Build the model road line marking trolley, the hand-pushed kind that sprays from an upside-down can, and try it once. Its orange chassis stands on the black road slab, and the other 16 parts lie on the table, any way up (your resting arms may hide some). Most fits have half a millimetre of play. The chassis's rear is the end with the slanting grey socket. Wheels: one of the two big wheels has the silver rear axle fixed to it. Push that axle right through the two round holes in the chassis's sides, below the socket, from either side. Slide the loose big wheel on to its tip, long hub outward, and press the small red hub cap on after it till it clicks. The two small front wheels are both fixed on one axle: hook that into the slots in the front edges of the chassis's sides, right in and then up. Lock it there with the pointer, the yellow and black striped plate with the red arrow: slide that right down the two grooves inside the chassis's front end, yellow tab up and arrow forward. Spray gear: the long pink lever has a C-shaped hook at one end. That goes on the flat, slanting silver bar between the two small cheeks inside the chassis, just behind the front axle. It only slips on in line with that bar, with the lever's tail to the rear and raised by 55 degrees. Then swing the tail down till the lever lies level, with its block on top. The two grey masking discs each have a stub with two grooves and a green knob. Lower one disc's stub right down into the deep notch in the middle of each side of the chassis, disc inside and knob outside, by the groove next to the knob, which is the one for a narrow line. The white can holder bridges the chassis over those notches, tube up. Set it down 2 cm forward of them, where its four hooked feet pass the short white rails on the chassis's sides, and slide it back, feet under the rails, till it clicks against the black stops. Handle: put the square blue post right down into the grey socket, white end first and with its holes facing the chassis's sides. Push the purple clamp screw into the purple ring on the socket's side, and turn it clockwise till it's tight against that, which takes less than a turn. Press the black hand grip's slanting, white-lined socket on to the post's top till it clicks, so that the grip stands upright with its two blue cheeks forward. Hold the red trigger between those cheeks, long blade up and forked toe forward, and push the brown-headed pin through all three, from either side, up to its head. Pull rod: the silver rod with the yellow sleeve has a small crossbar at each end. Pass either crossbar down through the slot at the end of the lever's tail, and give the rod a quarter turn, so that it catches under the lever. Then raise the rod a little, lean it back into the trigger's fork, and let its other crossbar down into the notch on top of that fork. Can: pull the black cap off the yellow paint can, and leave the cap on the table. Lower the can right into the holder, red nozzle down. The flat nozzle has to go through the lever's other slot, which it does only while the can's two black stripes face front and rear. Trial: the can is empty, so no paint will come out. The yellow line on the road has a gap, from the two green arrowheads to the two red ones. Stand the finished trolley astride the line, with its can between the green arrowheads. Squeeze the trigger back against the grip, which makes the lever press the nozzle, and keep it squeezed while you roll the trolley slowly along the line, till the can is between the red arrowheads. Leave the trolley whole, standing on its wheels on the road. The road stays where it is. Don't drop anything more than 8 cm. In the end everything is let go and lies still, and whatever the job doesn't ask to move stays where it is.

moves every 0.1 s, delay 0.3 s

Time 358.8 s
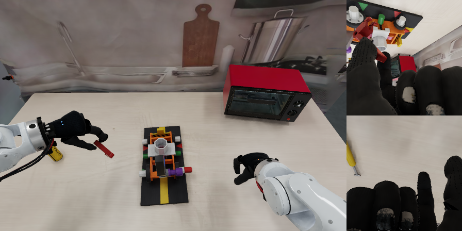C547 R554656320448585493462471412028e605596222 L439620332543590488553486583010e374572234

R537504494503511497500 L502479490498497494494
R523503495501507498500 L502488492499499497494
R524502496502507498500 L501496497
R532502496504509498500
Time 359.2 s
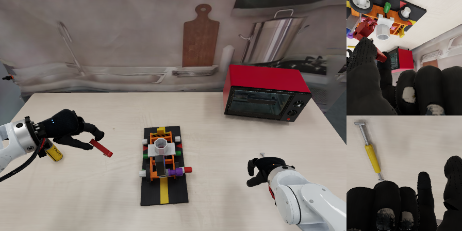C547 R565657319451587504451476416028e606593216 L440613327550585487548485586010e372564231

R537504494504511498500
R524504495502507499500
R523504496502507498500
R531503496503510498500
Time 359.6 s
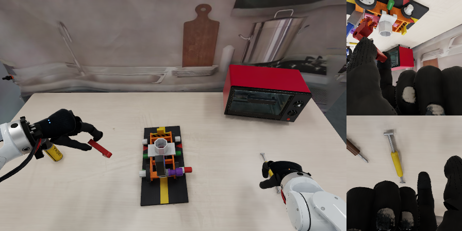C547 R576658317454588513441481422028e607591210 L440612326552585486548485586010e371560230

R537504494503511497500
R524503496502507498500
R524503497503507499500
R531503496504510498500
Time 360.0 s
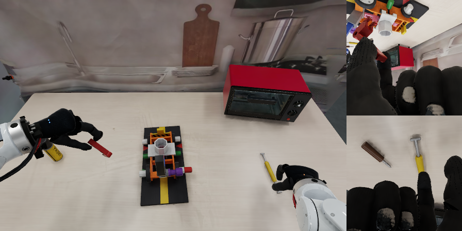C547 R590660315460588524430487430028e605591205 L440611326552585487548484586010e371560230

R538505494503512497500
R524504496502507498500
R522503497502507499500e490508494
R525504497503508499500e488510494
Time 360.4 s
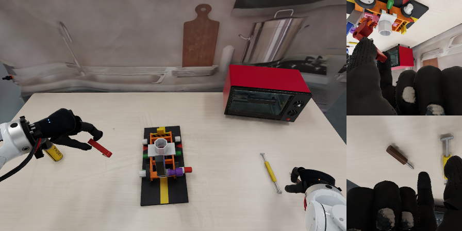C547 R599661314465588531422491437028e603593202 L440611326552585487548484586010e371560230

R526503498503508498500
R522502499502506498500
R517501499502505499500
R513503500502504499500
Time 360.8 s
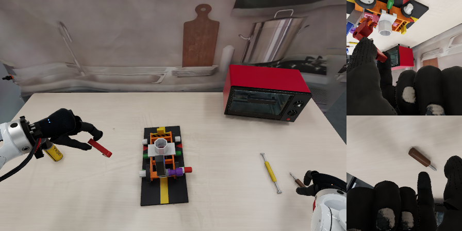C547 R610662313471587539415495447028e599596200 L440611326552585487548484586010e371560230

R510505501502503499500
R508505502501503499500
R505505501
R505504502501502500500e492508501
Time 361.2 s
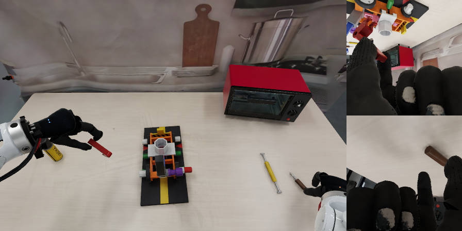C547 R615663313474587542413498451028e597597199 L440611326552585487548484586010e371560230

R505505501501502500500e490509501
R506504501501503500500
R504502501
R502500501
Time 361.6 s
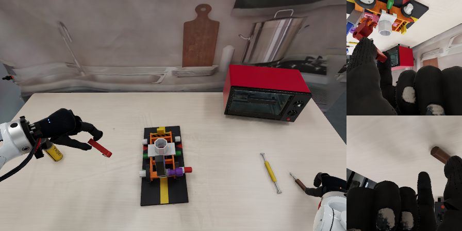C547 R618665313476587544411499454028e595600200 L440611326552585487548484586010e371560230

hold
hold
R499506504
R497510506
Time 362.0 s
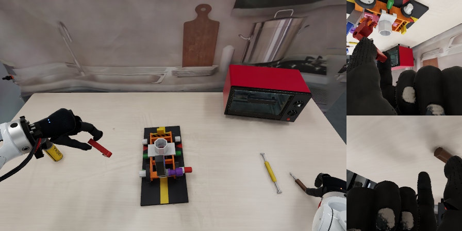C547 R619666313477586545410499456028e594601201 L440611326552585487548484586010e371560230

R496512506
R497507504
R498506503
R498506503
R497507503
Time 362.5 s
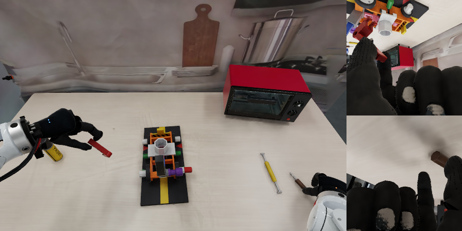C547 R618669315477586545410500456028e592603203 L440611326552585487548484586010e371560230

R497506503
R497507503
R497507503
R498504502
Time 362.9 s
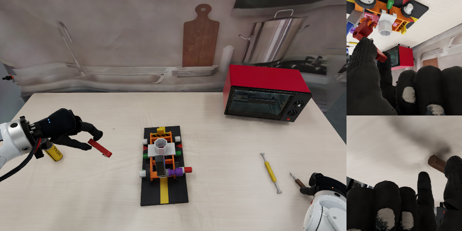C547 R618672316478586545410500456028e592605204 L440611326552585487548484586010e371560230

R499501501500499500474
R499500501500500500474
R500501500500500500494
R500501500500500500494
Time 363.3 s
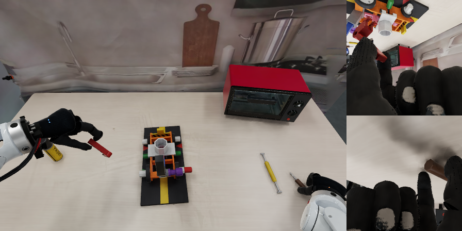C547 R617673317477586545410500456019e591606206 L440611326552585487548484586010e371560230

R499501500500500500494
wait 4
R498490500499499500494 L511498499502505500494
R496480500499497501494 L522495497505511500494
R484476501499493501494 L526492497507513500494
R474479501498491501494 L524493498506512502494
R473484500498491501494 L520495498505510502494
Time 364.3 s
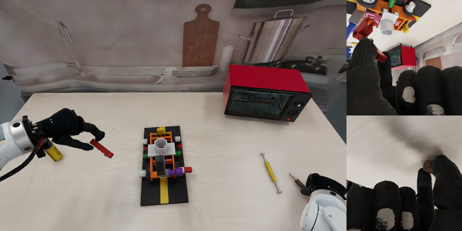C547 R616672317476587544411499455010e592605205 L443611325551585486553483583010e371562231

R472485500498491501494 L519495498505510502494
R468485500497490501494 L520495497505510502494
R466484501497489501494 L520494498505510502494
R467484501497489502494 L521495497505511503494
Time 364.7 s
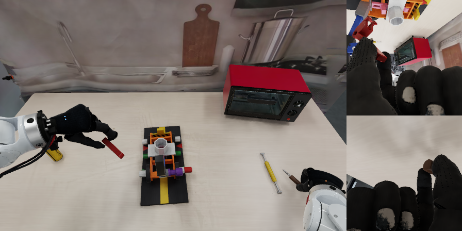C547 R607664318470587539416496445010e596600203 L452608324546588485566478571010e374571235

R466484501497489502494 L521495498505511504494
R467484501498490502494e506494503 L520495498505510504494
R466485500498489502494e506495504 L519495498505510505494e505500518
R466484500497489501494 L519495497505510505494e504497519
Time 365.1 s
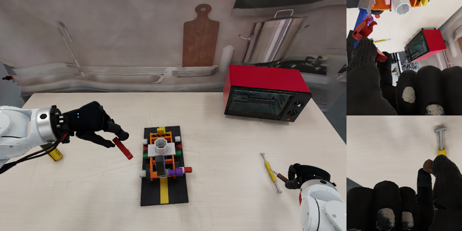C547 R593658318463588530425491434010e601596203 L461606323540591485577476559010e377576240

R467484501497490501494 L519495496505510505494
R466483503498489502494 L520496496505510506494
R466483502498489502494 L520496497506510506494
R467483501498490501494 L520495497506510506494e506493522
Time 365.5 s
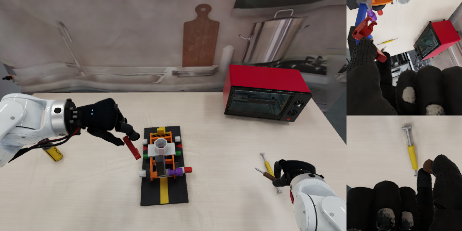C547 R580653318457588520436486424010e604593206 L468604322531594487586478546010e380578247

R466483501498489501494 L519495497505510506494e505488523
R465483502498489502494 L517496497505510507494
R466483502498490502494 L518497497505510507494
R466483502497489502494 L517498498505509507494
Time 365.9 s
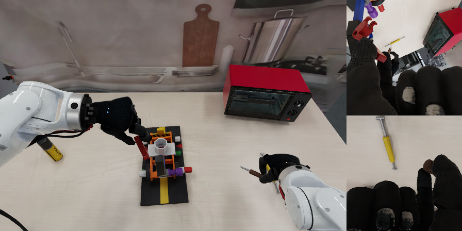C547 R566647318453588510448482416010e606592211 L476602320521597491593483532010e383578255

R466483502497489502494 L517498498505509508494e507485522
R467483502498490501494 L517498498505508508494e506480523
R466483502498489502494 L513504499505507507494
R466483502498489502494 L510510499504506505494
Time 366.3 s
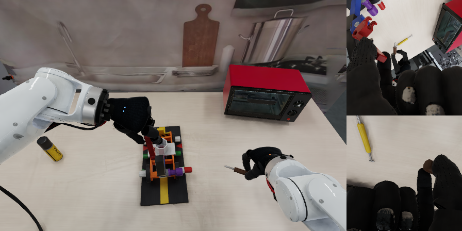C547 R553641318450587498462476411010e607593218 L483601319510599496598490517010e387576263

R467483502498490502494 L508511498502505505494
R466483502498490502494 L505506499501503503494e500485509
R466483502498489502494 L502502500e496479506
R466484501498489502494 L497502502
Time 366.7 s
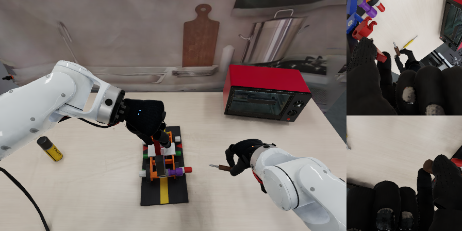C547 R538634318449585486478471407010e604597228 L488604318501600502600499507010e389572270

R468485502498490502494 L499502501
R470486502498491502494
R476488502499493501494 Le497484503
R480491501499494501494 Le496481503
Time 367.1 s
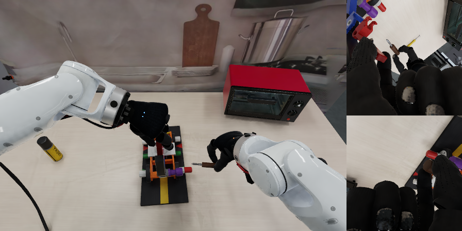C547 R525629318449583476491468406010e600600237 L488604318500600502600500506010e389567271

R489495500499496500494 L497501501
R491496500499498500494
R490497500499498500494
R490497500500498501494 Le497483502
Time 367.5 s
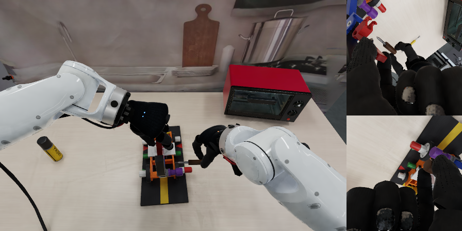C547 R516625319451582470501466406010e595603245 L488604318499600502600500506010e389564272

R493497500500498500494 Le497481502
R493497500 L498501501
R493497501500498500494
R493498500
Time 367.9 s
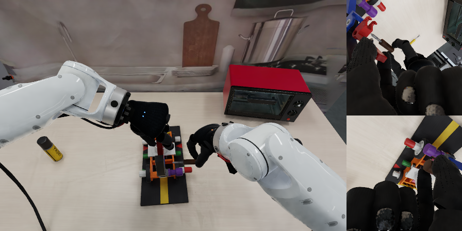C547 R512624319451581468504465406010e593604248 L489604318500600502600500506010e388562272

R494498500499498500494 Le499486502
R497499500 Le499486502
hold
hold
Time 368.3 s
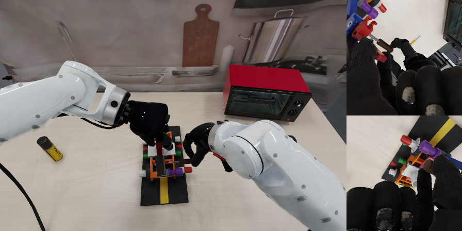C547 R509623319452581466506465407010e591604250 L488604318500600502600500506010e388560273

hold
L500500500500500499494
L500500500500500498494
L499503500
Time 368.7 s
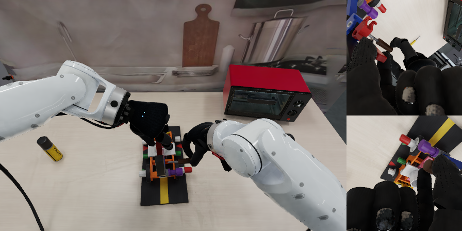C547 R509623319452581466507464407010e590604250 L488604318500600502600500506010e388557273

L499506500
L500507499e500493501
L500507499e500492501
L499504500
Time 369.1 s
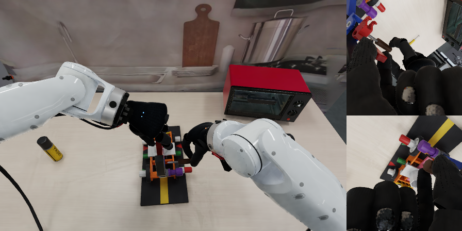C547 R509623319452581465507464407010e590604250 L488605319501600503600499506010e387557273

hold
hold
hold
L500502500
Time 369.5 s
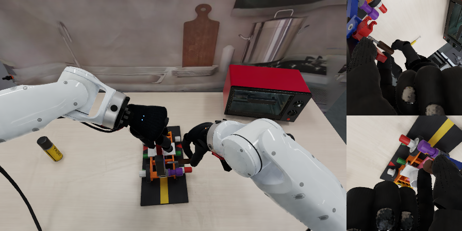C547 R509623319452581465507464407010e590604250 L488607318501600502600499506010e387555273

L500505500
L500508500499500499494
L500509499
L500506499
L501502498e500496501
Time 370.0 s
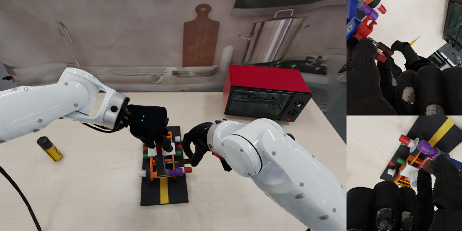C547 R509623319452581465507464407010e590604250 L488608319501600502600498506010e387556273

L501501498
hold
hold
hold
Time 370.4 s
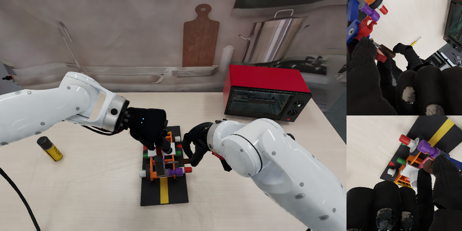C547 R509623319452581465507464407010e590604250 L488610319502600502600498506010e387556273

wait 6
R498499499500500502494
R497497498
R498498499
hold
hold
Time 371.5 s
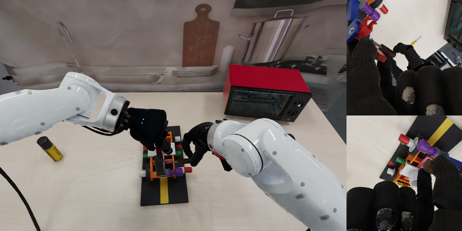C547 R509622318451580465507464407010e590604250 L488610318502600501600498506010e387555273

hold
R498500500500500502494
R498501500
R497502499
R494501499
R493501499
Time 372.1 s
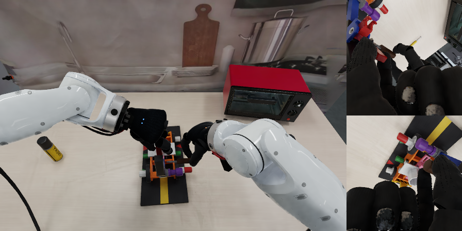C547 R508622318450579465508464407010e590605250 L488610318502600501600498506010e387555273

R493501499
R496501500
R498500500
hold
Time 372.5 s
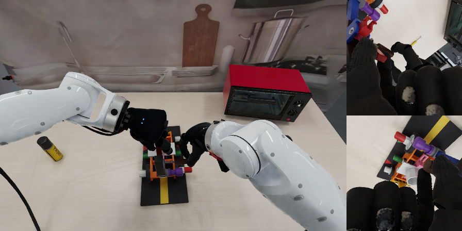C547 R506622318450579465508464407010e589605250 L488610318502600501600498506010e387555273

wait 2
R496500499
R494500499500501500494
R493500499
R494499498
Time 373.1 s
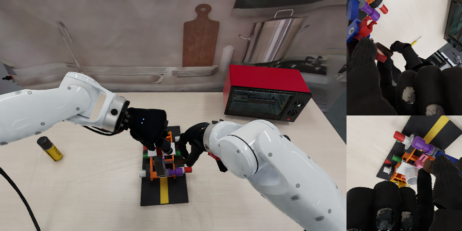C547 R505622318450579465508464407010e588605251 L488610318502600501600498506010e387555273

R496499499
R498500499
hold
hold
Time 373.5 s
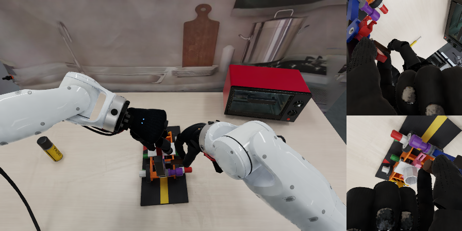C547 R503622318450579466507464407010e587606252 L488610318502600501600498506010e387555273

L500500500500500500521
L500500500500500500521
L500500500500500500511
hold
hold
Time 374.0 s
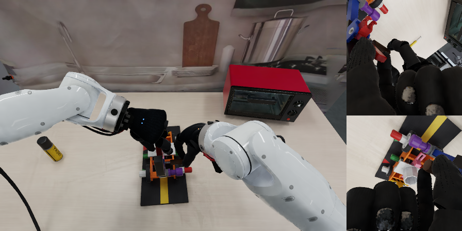C547 R503622318450579466507464407010e587606252 L488610318502600501600498506023e387555273

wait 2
L500495500
L500491500
L499488501
L499488501
